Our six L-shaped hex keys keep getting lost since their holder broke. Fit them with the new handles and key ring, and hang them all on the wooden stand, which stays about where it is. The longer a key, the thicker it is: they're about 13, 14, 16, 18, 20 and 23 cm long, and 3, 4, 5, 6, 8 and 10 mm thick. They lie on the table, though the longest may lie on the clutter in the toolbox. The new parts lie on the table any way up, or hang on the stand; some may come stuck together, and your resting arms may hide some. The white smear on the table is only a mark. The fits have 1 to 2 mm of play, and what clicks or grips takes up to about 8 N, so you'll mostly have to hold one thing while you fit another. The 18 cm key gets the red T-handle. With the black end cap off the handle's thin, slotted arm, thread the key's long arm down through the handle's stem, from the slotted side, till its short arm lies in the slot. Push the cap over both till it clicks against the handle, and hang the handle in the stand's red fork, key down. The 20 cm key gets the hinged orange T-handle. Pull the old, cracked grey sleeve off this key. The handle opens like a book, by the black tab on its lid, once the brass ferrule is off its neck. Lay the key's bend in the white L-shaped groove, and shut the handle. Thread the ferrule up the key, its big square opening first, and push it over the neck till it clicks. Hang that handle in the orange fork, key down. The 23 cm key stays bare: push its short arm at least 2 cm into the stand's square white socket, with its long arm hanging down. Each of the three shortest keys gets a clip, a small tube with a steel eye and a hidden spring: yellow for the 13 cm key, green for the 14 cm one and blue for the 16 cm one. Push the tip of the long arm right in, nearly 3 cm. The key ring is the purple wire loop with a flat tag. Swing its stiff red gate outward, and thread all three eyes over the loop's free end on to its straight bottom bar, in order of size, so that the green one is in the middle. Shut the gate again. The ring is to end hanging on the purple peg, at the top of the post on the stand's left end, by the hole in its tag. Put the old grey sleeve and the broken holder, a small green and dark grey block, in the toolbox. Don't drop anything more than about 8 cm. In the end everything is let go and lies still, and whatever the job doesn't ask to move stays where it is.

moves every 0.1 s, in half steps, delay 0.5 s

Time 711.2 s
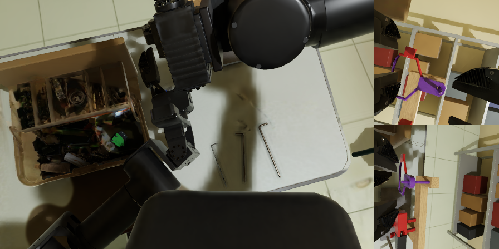C577 R501623332493576565596487525046e588553296 L490649333476495597595477522038e443651211

R497504510499502497500
R494506506
R494506506 Le493496508
R494508505499502497500e483486495 Le493496508
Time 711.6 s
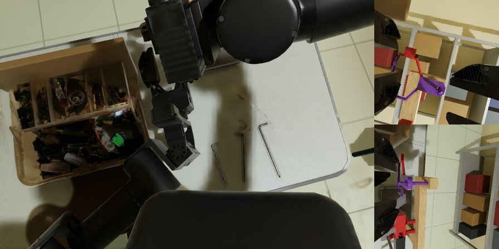C577 R500624333495577564596487524046e585549294 L490649333476495597595477522038e443651211

R494506505e481486494
R496498505
hold
hold
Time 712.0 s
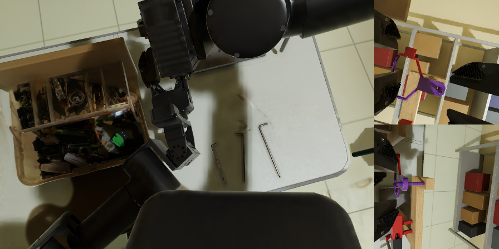C577 R499624335496577564596486523046e582547294 L490649333476495597595477522038e443651211

hold
hold
hold
R499506504497498510500 L493498502499498510500
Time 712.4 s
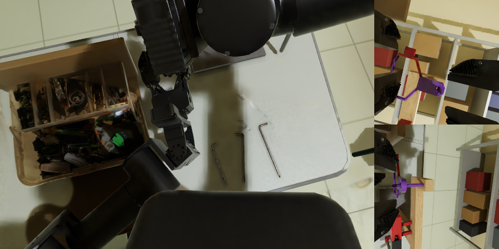C577 R498625335497577563596485522046e580545293 L490649333476495597595477522038e442650212

R499510508495498517500 L486494504496498520500
R504514508493498517500 L486488506495498522500
R502510501495498509500 L491488503498500512500
R501510503498498508500 L493490502498500512500
R499512504497498510500 L491494503497498516500
R503514505495500509500 L491490503497498516500
R501512504497498510500 L491490503498500514500
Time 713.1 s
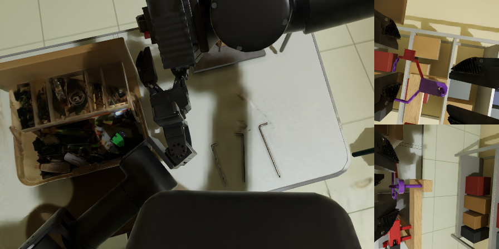C577 R497625337491578561597493524046e584547294 L488649333476495597596486523038e440649213

R501510504498498508500e522524505 L493492502499500510500
R501510503e513520506 L496496505498500506500
R499508502 L498496508
R499506504 L497496510
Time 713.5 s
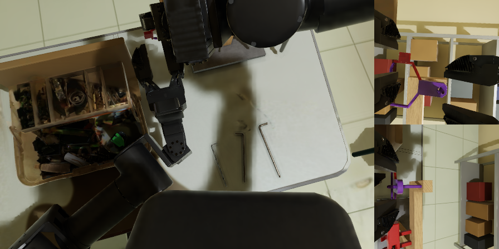C577 R497627338485579559597500525046e588549294 L486647334475495597597496525038e437648214

R499508504 L496496511e508504501
R497508503 L496498511e509504499
R499508504 L497498510
R499508504 L497498510499498502500
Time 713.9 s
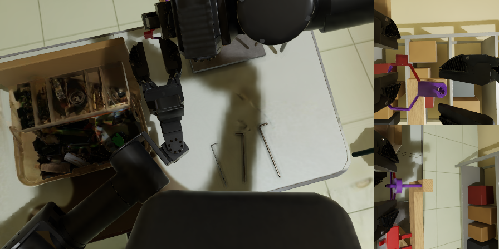C577 R497629339481579558597505525046e591552295 L485647335475495597597502525038e436647215

R499510504 L497498510
R499510504 L497496510
R499506502 L498498508
R499504502500500500460 L500498506500500500463
